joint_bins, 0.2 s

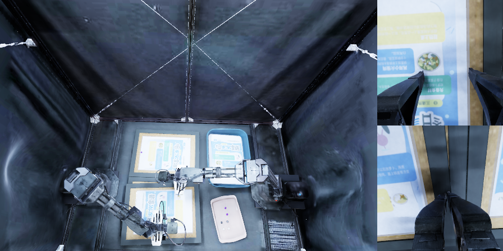R joints -3 29 -7 0 59 0, 25 35 42, 1 14 -99, 100 -5 1, 0. L joints -34 14 26 27 37 -56, -192 94 40, 6 -38 -92, -100 -3 -5, 64. Camera -211 11 1238, 44 -2 -90, 2 -100 3

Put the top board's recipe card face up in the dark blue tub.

128 127 129 128 127 128 0 131 126 131 128 126 131 255
